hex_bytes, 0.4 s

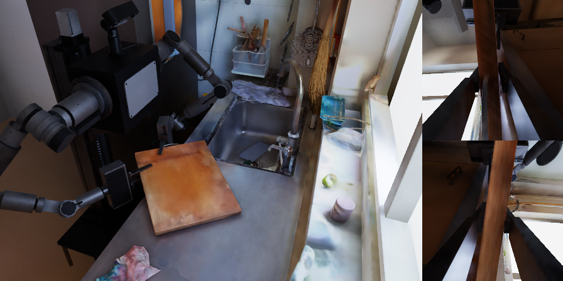R -233 788 962, 76 -1 65, -5 -100 5, 19. L -199 784 1043, -2 -1 -100, 6 100 -1, 22. Camera 822, 0 56 83, 100 0 0

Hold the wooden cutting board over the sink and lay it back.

7EA7AE7D781781182CFFF81786C82C7FB7F77CDFFF
